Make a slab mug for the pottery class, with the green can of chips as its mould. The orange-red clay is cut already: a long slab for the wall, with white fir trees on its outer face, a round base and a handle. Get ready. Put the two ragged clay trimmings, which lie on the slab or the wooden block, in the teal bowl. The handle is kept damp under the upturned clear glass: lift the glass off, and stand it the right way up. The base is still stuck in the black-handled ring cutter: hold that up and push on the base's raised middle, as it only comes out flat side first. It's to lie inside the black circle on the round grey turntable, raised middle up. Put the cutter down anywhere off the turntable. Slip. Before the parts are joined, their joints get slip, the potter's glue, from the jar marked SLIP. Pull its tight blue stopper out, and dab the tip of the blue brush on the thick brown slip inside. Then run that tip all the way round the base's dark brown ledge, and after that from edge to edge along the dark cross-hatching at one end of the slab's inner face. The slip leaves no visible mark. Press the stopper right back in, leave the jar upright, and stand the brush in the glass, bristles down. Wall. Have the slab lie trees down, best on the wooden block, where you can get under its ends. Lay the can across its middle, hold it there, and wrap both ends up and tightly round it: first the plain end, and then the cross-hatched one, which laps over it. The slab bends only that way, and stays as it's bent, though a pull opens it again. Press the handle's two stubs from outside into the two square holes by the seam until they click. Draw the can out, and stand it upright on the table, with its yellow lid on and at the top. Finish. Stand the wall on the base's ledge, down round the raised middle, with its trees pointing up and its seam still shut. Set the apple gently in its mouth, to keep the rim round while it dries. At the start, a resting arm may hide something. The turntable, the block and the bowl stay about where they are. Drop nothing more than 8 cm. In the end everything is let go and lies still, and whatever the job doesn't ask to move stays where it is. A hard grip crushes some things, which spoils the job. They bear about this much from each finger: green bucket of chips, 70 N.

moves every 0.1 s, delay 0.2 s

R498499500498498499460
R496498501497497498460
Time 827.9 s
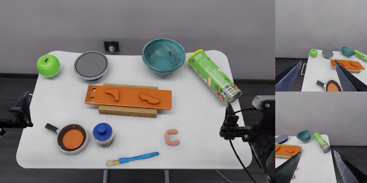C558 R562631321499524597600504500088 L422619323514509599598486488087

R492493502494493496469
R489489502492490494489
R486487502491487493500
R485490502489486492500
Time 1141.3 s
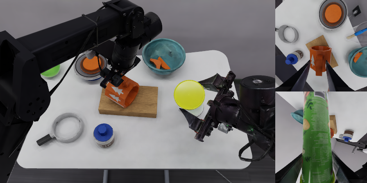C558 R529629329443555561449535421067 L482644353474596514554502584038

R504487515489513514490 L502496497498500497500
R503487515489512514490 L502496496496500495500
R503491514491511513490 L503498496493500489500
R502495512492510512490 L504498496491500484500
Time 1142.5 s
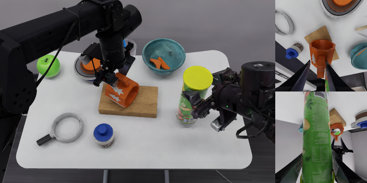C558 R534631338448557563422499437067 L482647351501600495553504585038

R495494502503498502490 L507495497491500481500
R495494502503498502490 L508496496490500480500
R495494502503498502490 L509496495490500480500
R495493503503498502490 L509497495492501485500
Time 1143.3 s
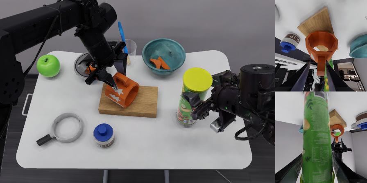C558 R535633338448557563422499437067 L483648351535591477551501586038

R495494502502498502490 L504498497
R495494502502498502490 L504498497
R495493502502498502490 L504498497
R496494502502498502490 L504498497
R497496502 L503498497
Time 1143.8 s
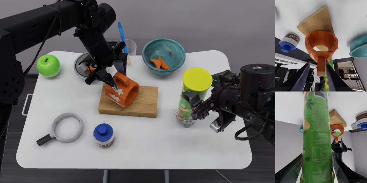C558 R534632338448557563422498437067 L483648351536590477551501586038

R498496502 L503498498
R498497501 L503498498
R498497501 L502498498
R498497501 L502498498
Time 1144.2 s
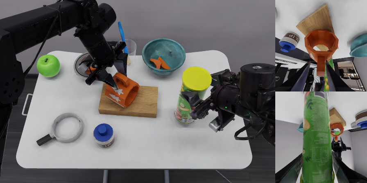C558 R534632338446556563423498436067 L484648351537590477552501586038

R498497501 L503498498
R498497501 L503498498
R498497501 L502498498
R499497501 L502498498
R499498501 L503498498
L503498498
L502498498
L502498498
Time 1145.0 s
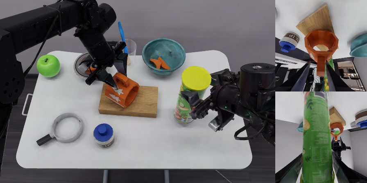C558 R533631338446555563423498436067 L484648351537590477552501586038

L502498498
L503498498
L502498498
L502498498
L502498498
R500501500 L502498498
R500502500 L502498498
R500504500 L502498499
R500507499 L502498499
R501509498 L501498499
R501510498 L501498499
R501509499 L501498499
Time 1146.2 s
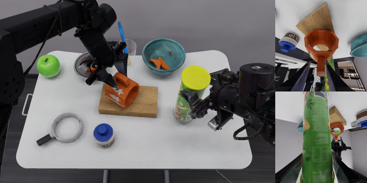C558 R533632339446554564423498436067 L484648351537590476552501586039

R500509499 L501498499
R500509499 L501498499
R500510498 L501498499
R500510498 L501498499
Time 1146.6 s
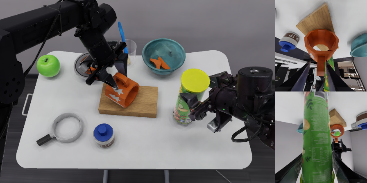C558 R533635339446555564423498436067 L484648351537590476552501586039

R500509499
R500509499
R500509498
R501509497
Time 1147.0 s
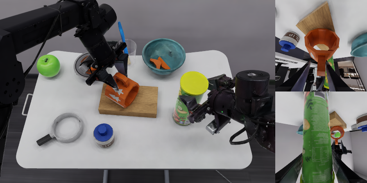C558 R533638339445554564423498436067 L484648350537590476552502585039

R500500500500500500490
R500500500
hold
hold
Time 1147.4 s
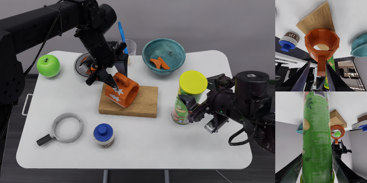C558 R533637339444552565424498436067 L484648350537589476552502585039

R500502499
R500502499
R500502499
R501502499
R501502499500500500522 L503500501500501499500
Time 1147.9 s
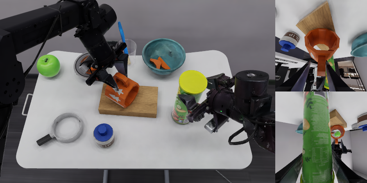C558 R532637340444553564424498435067 L484648350537589476552502585039

R501502499500500500522 L505500500500503499500
R501502499500500500516 L507501500500504499500
R501505497 L507505499499504499500
R501505497 L504505499499503499500
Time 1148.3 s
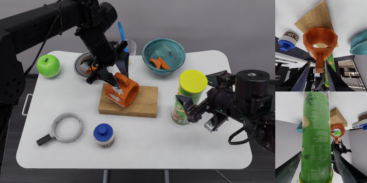C558 R532636340444551565424499435086 L485647351538589476553500585039

R501506497 L501503500
R501506497 L500503500499500500461
R501506497 L500503500499500501461
R501506497 L500504500499500501475
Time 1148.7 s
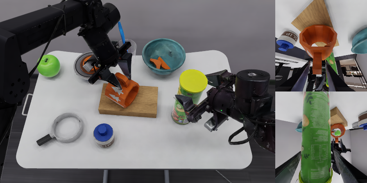C558 R532636340444551565424499435086 L487647350539589474556499583032

R501506497 L499504500499500501486
R502505497 L499504499499500501486
R501505497 L499504499499500501486
R506498491 L499504500
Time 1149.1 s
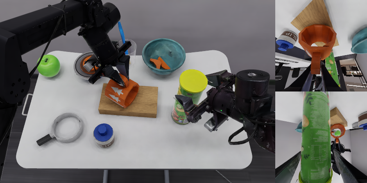C558 R532636340444551565424499435086 L487647351539589474556499583014

R511490485 L499504500
R514487481 L499504499
R513490480496500499500 L499504499
R511493482496500499500 L499504499
R509494486497499499500 L499504499
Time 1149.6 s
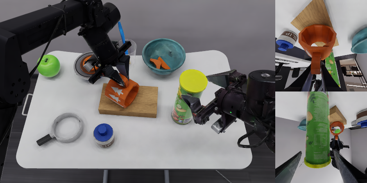C558 R536631336444550566423499436086 L487647351539589474556499583014

R506499490 L499504499
R504499492 L499504499
R504498492 L499504499
R504497493 L499504499
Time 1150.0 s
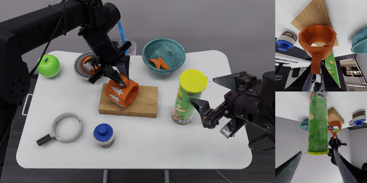C558 R539627332444551565424499435087 L487647351539589474556499583014

R504499493 L499503500
R504499493 L499503500
R504498493 L499503499
R503499494 L499503499
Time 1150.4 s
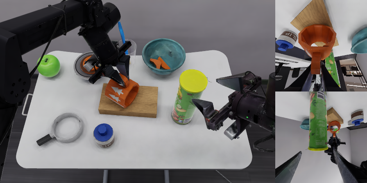C558 R540625330444551565424499435087 L487647351539589474556499583014

R502501496 L499503499
R501503497 L499503499
R501503498 L499503499
R501503498 L499503499
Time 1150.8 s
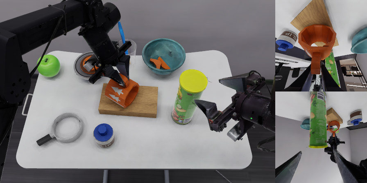C558 R541624329444551565424499435087 L487647351539589474556499583014

R500503498 L499503499
R500503498 L499502499
R500503498 L499502499
R500503498 L499502499
R500503498 L499502499
R500503498 L499502499
R501503498 L499502499
R501502499 L499502499
L499502499
L499502499
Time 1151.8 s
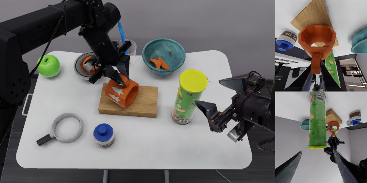C558 R541624329444552564424498435087 L487647351539589474556499583014

L498496499
L497490498501501501490
L496481497505503502490
L496472498509505503490
L498466500514508503490
L501464502518510502490
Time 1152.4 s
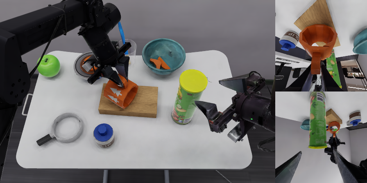C558 R541624329444552564424498435087 L486646349535590474558501581014

L500469505520511503490
L499475507521511503490
L497484510521511503490
L497488513521511502490
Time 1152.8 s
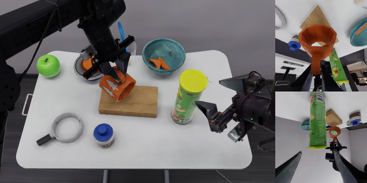C558 R541624329444552564424498435087 L485637348526596486568492573014

L497491515522511502490
L497491516523512502490
L498491516523512502490
L499490518523512502490
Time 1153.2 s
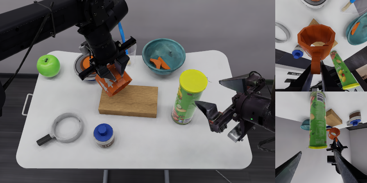C558 R541624329444552564424498435087 L483637349518598502579484560014

L498490519523511502490
L498490519524511502490
L498489519524511502490
L499488520524511502490
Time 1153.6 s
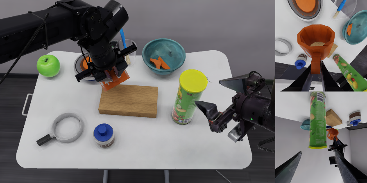C558 R541624329444552564424498435087 L481639350514597520588479543014

L499487521525511502490
L499486522525511502490
L500485522525511502490
L500484523525511502490
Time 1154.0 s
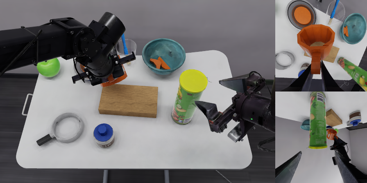C558 R541624329444552564424498435087 L478641351512592537594478525014

L500484522525511502490
L500483523526511502490
L500481523526511502490
L501480523526511502490
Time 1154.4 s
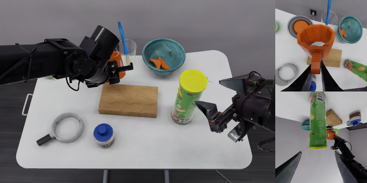C558 R541624329444552564424498435087 L476644353514584553598481505014

L501479523527510501490
L500479523527510501490
L500478523527510501490
L500476523527510501490
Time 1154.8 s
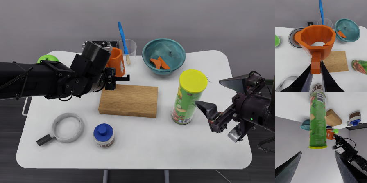C558 R542624329444552564424498435087 L475646354518572567598488486014

L502474521520506499490
L504476518516503497490
L505481516514503497490
L504486514514503497490
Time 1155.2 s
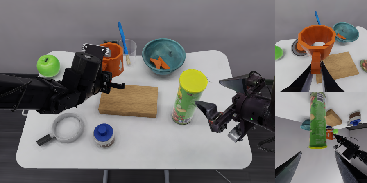C558 R542624329444552564424498435087 L473646357523560577596497473014

L504485513512502497490
L505483513511501496490
L506481513509501495490
L505480512508500495490
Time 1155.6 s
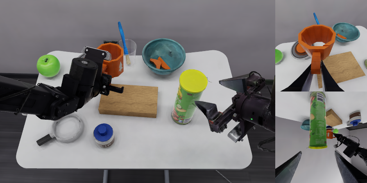C558 R542624329444552564424498435087 L472649357525555579595501469014

L505479511508499495490
L505478511508499495490
L505478511508499495490
L505479511507499495490
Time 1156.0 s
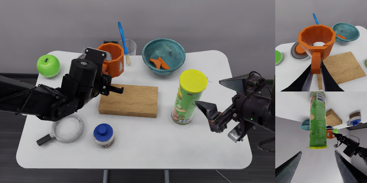C558 R542624329444552564424498435087 L472649358526555580595501468014

L505479511507499495490
L505479511507499496490
L505479511507499496490
L505479511507499495490
L505478511508499495490
L505478511508499495490
L505478511508499495490
L505479511507499495490
L505479511507499496490
L504481510506499496490
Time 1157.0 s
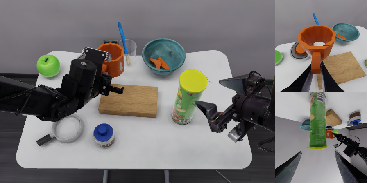C558 R542624329444552564424498435087 L472649358526554580595501468014

L504482509506499496490
L503483509506499497490
L503483509506499497490
L503483509506499497490
L503483509506499497490
L503483509506499496490
L503483509505499496490
L503483508505499497490
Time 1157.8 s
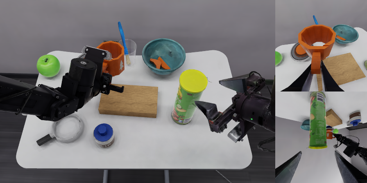C558 R542624329444552564424498435087 L473648358527553580595500468014

L503484508505499497490
L503484508505499497490
L500485509505499497490
L497485511505500497490
L489486515505500497490
L483488517505501497490
L478488519506501497490
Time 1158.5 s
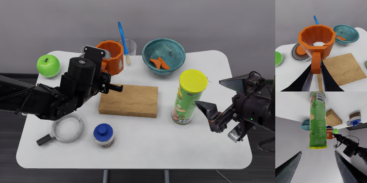C558 R542624329444552564424498435087 L471648359527553580595500468014

L478488520506502497490
L478487520506502497490
L481488519506502497490
L489489514506502497490
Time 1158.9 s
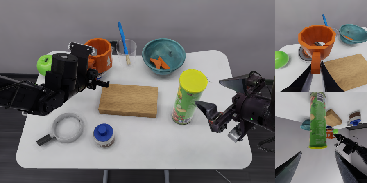C558 R542624329444552564424498435087 L461650364527553580595500469014

L492490513505502498490
L493491512505502498490
L494491512505502498490
L497491512506501498490
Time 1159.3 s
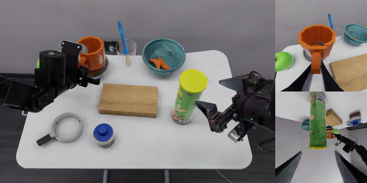C558 R542624329444552564424498435087 L455651366528553580594499467014

L500492511506501498490
L502491509506501497490
L502491509506501497490
L503492509506501498490
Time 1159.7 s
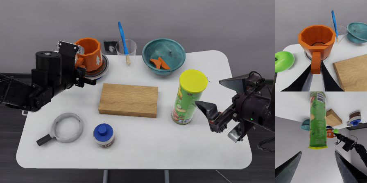C558 R542624329444552564424498435087 L453653367528554580594499467014

L503493508506501498490
L503492508506501498490
L503490508506500498490
L503488508506500498490
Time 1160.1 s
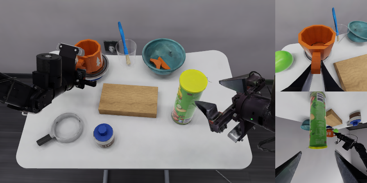C558 R542624329444552564424498435087 L452656368529553580594499467014

L503487508506500498490
L502486508506500498490
L502486508505500498490
L502486508505500498490
